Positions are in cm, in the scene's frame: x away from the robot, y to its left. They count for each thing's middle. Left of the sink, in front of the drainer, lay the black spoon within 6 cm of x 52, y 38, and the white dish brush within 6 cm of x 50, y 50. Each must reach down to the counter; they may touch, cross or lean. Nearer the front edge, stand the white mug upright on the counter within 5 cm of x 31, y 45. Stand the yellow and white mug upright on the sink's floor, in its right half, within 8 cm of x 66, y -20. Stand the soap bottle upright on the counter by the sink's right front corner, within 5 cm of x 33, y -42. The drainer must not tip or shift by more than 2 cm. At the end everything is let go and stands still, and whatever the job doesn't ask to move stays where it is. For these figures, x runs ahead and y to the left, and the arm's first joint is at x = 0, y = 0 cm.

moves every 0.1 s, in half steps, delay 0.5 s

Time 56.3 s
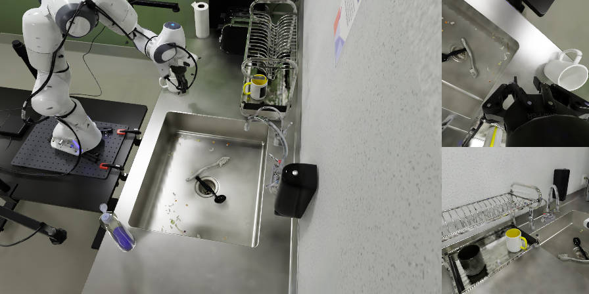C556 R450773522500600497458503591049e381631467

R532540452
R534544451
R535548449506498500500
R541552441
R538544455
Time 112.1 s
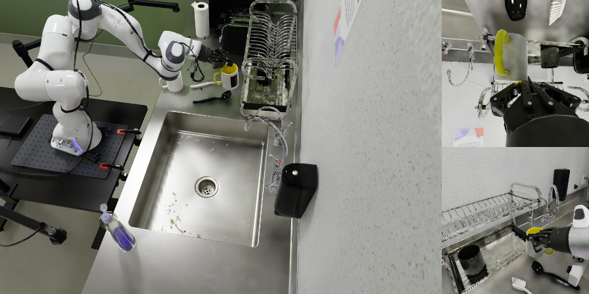C556 R512745540592540498502500600008e356683532

R501508501
R503506500
R503506500
R503504500
R504502499
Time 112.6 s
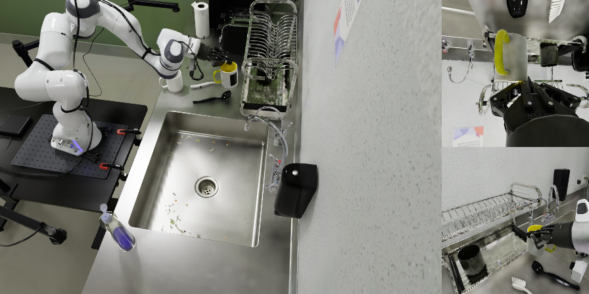C556 R511743540591541499501500600008e355679531

R504500499
R504500499
R498508474500506500492
R491514451500514500492
R484522426499520501492
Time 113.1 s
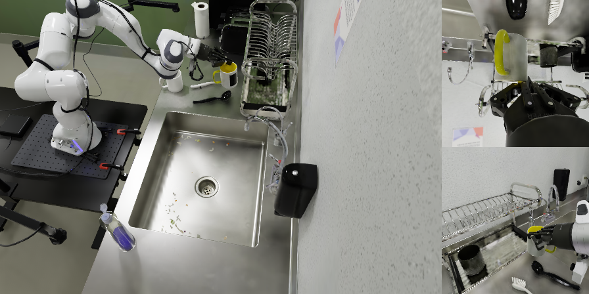C556 R510744540591541499501500600008e355679532

R476528411499526501492
R469528406497528500492
R472520431499522499492
R471520429499522499492
R471520424501526499492
R470522411501528499492
R474516427501524499492
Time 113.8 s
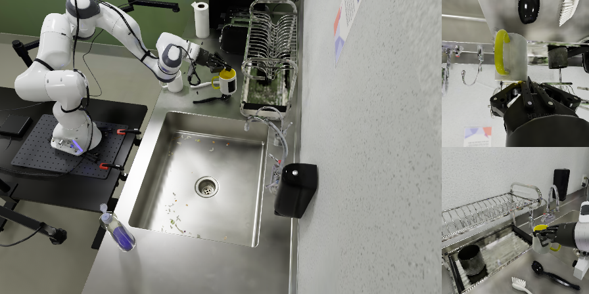C556 R509747529590542491510500600008e354681532

R472518425500524497492
R471518421502526496492
R469522412502530496492
R474516427500524497492
R474516424500524497492
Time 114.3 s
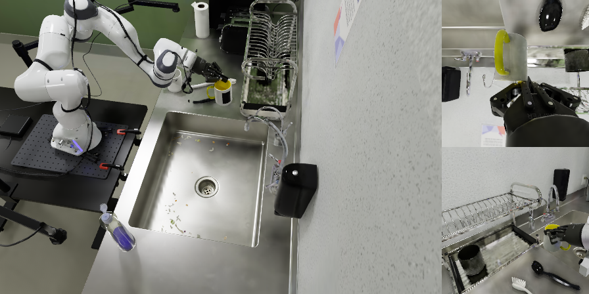C556 R505751515588542479523501597008e351684533

R473516419500526497492
R469518409502528496492
R474514427502524496492
R474516424502524496492
R476518420500526497492
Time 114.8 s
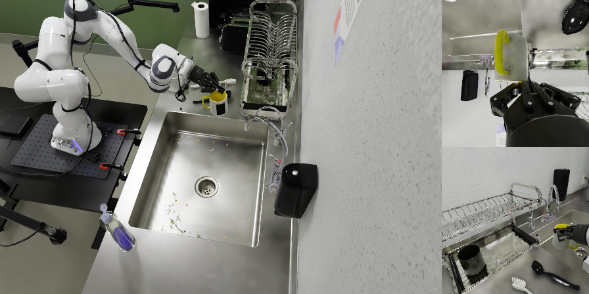C556 R501756501584542467536501593008e349687534

R475522410500530497492
R481516425499524496492
R485518421499524496492
R487520414500526494492
R488524403500530494492
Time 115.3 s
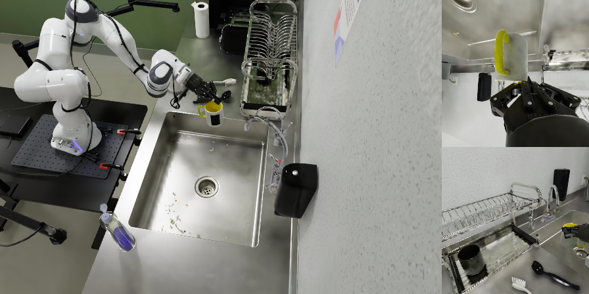C556 R497759487579542456548501588008e349689534

R491520419500524497492
R493520418499524496492
R496522415500526497492
R495526408500530497492
R498522423499524496492
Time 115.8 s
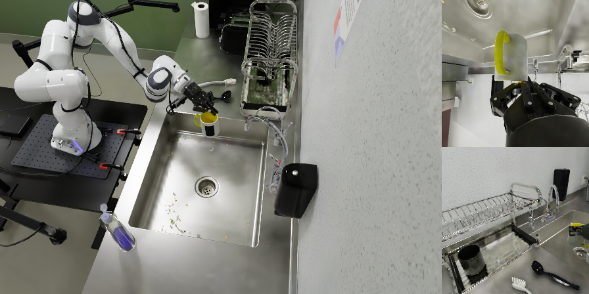C556 R493764473572542445560501580008e350692535

R504524424500526494492
R505526420500526494492
R506530411499530496492
R508524425499524496492
R512526424499524496492
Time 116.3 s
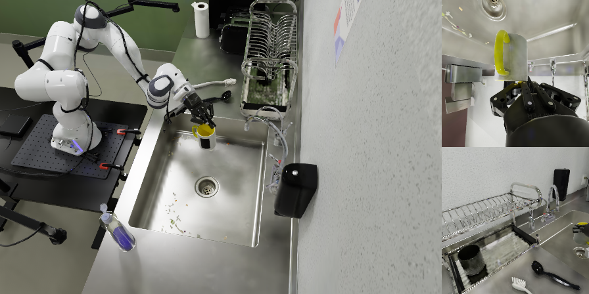C556 R491768457563542435571502570008e356696534

R514528420499526496492
R511532411499528496492
R512526427499524496492
R516528423499524496492e561524475
R517530420499526496492e567524469
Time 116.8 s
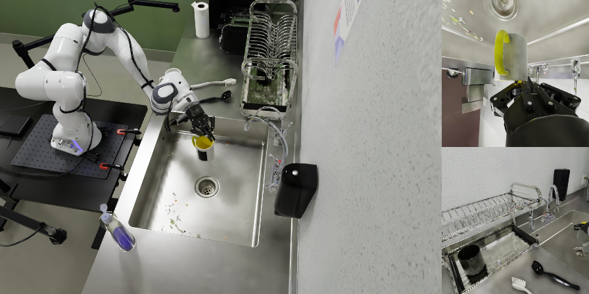C556 R490773443553542427580502559008e363700532

R518534413497528497492
R518526427496524498492
R519528423496524498492
R519528420494526497492
R520532412494528497492
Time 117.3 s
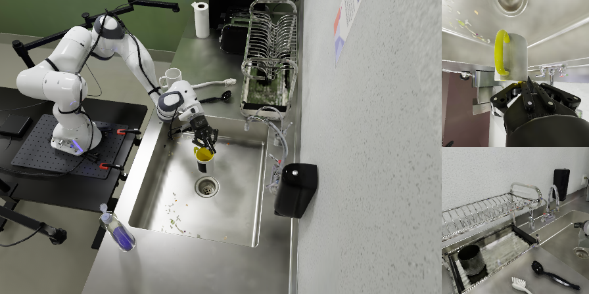C556 R491779429543543420588501548008e373704529

R518526427494522497492e564512455
R519528423494522497492e571510447
R519528420496526498492
R520530412496530498492
R519522429496524498492
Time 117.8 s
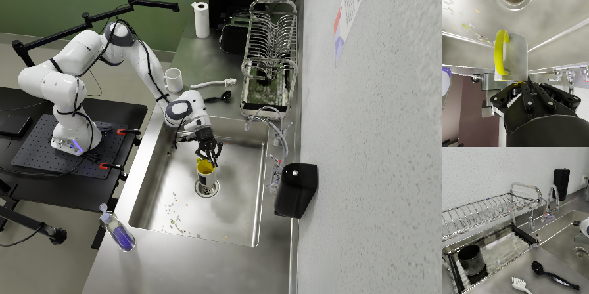C556 R493785415531543415594501534008e384707523

R521524425494524497492
R518526422493524498492e564510425
R518530413493526498492e569508413
R518524427493522498492
R521526425496524498492
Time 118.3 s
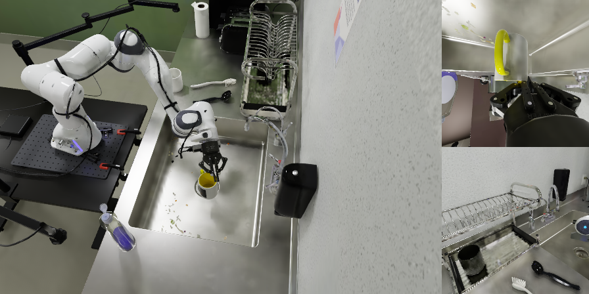C556 R495791401518544412598501521008e396710513

R521530425493524498492
R520536427493524498492
R518550440492518500492e546524404
R515556454492514500492e538520411
R514552468492510500492
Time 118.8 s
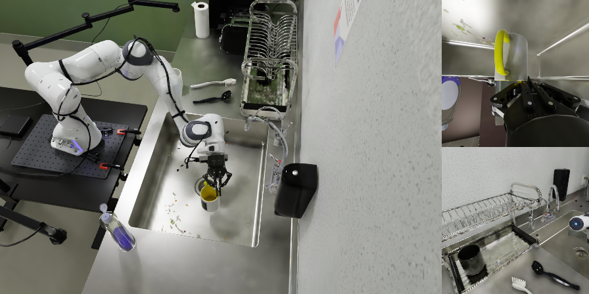C556 R497797387506544410600501508008e407712501

R514534479492508497492
R512522486490506498492
R509516492490504498492e513504461
R506514495490504498492e515496462
R505512493490504498492
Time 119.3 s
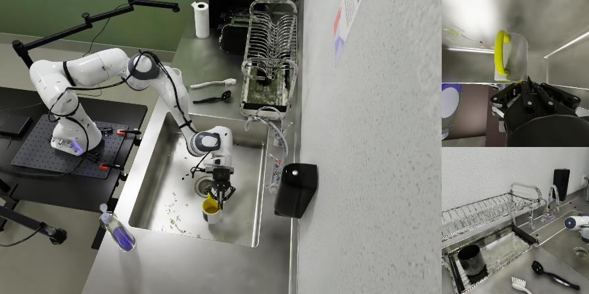C556 R498807376496545411600502497008e414715487

R503500492493506498492
R506492492493506498492
R505492493493504498492e513482469
R503496494492504497492e513480469
R500500494494504497492
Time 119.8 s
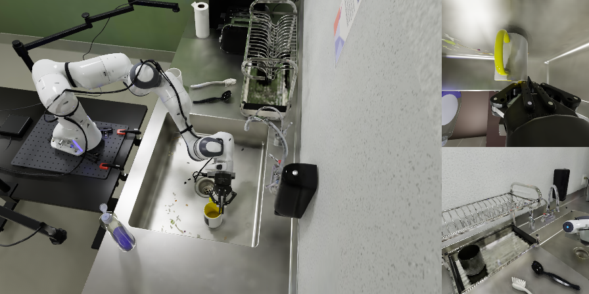C556 R499815375495544410600502496008e416718481

R499500493496506496492
R497500494497506497492
R499500496496504496492
R497500497496504496492
R497500497496504496492
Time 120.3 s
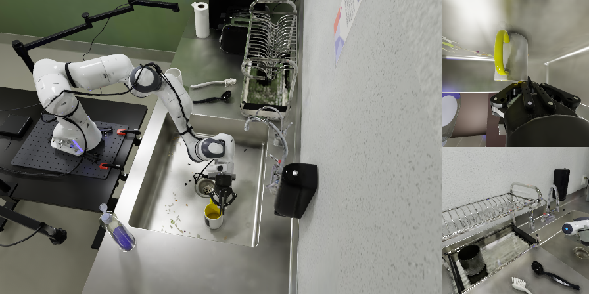C556 R500816375495542410600502496008e418718477

R497500497496504496492
R497500497
R499502496
R499502496
hold
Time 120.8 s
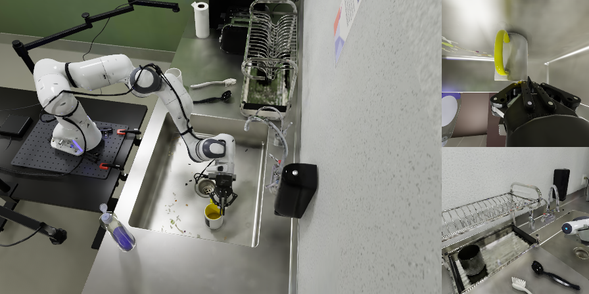C556 R500816375495542410600502495008e418717476

hold
hold
hold
hold
R499502501500500503537
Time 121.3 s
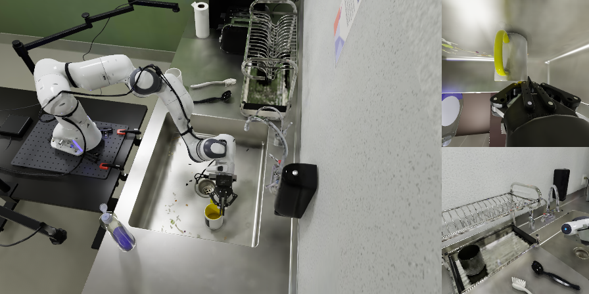C556 R500816374494541409600500493008e419716474

R499502501500500503537
R499502501500500503535
R503496500499498501527
R506494500499498501518
R506494500499498501509
R504494499
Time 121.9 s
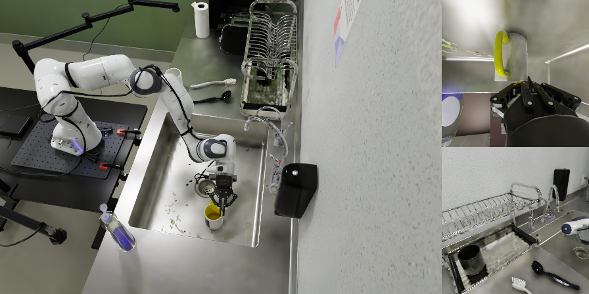C556 R500816374494541409600500493014e419716474

R503494500
R501494499
R501494499
R501496499
hold
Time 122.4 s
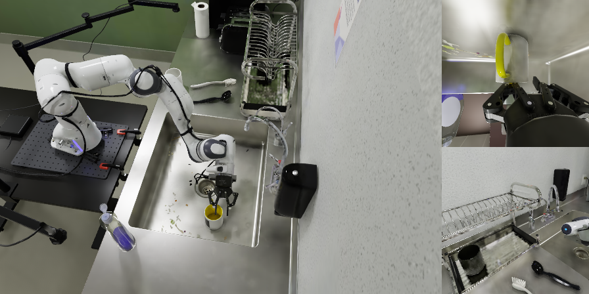C556 R500817374494542409600500493046e419716474

hold
R500486521
R501472540
R502448568
R497430589
R479402584e487390569
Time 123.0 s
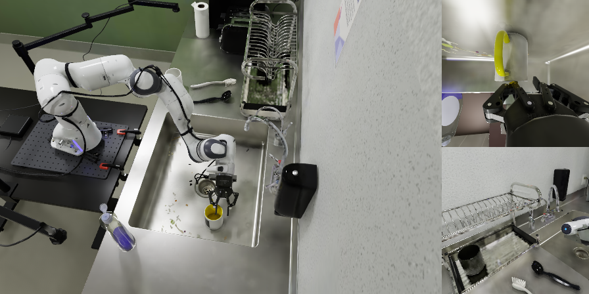C556 R500816374494541409600501493046e419716474

R461384570506504500500e481366571
R447388543506506500500
R435402524508508500500
R441440513508506500500
R452472506508504500500
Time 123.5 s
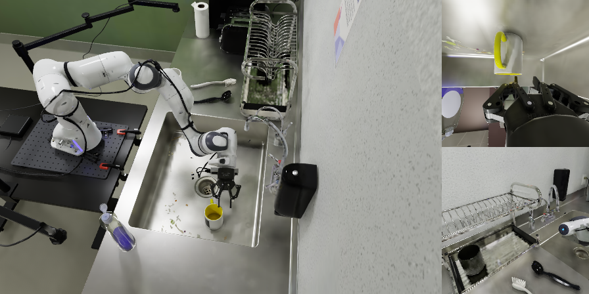C556 R503810383496539408600500496046e418712480

R464494505508502500500
R476504506507500499500
R483508505507498499500
R487506506507498499500
R488504508506498497500
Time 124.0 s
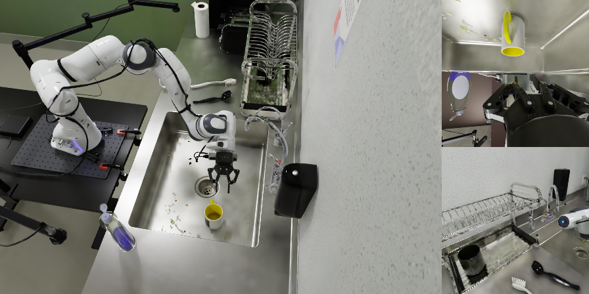C556 R500792389494538408600500494046e415697489

R493500507
R495500507
R498502504
R499502501
hold
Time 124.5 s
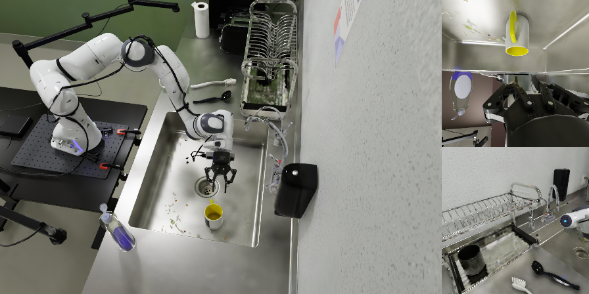C556 R497792389494539408600501494046e414694490

R501504499
R503502497
R503502497
R503502497
R503502497
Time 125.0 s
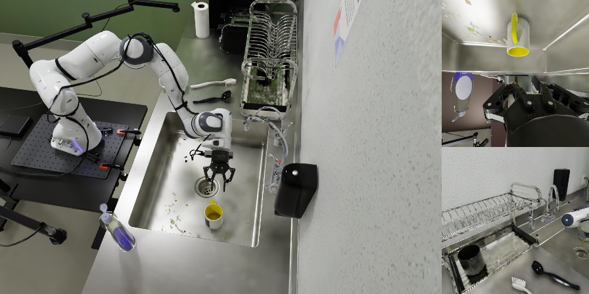C556 R496791390494541409600500494046e414692491

R503502497
R503502497
R503502497
R503502497
R503502497
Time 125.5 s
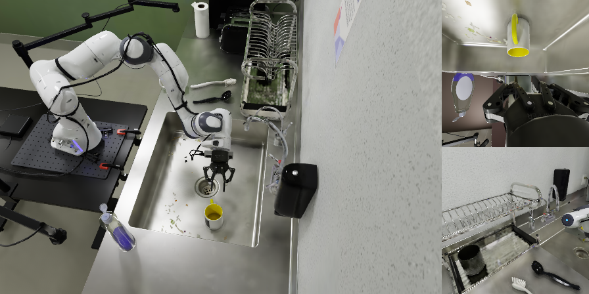C556 R495791390494541409600500494046e414692491

R503502497
R503502497
R504502499
R504502499
R504500499
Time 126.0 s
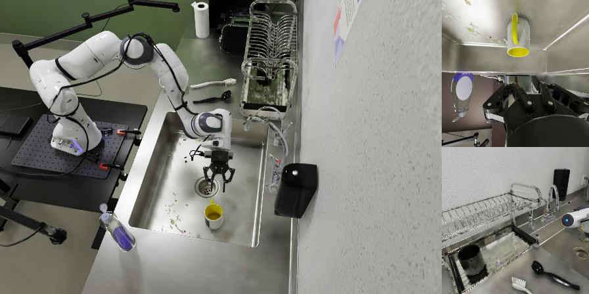C556 R495792390494541409600500494046e414692490

done
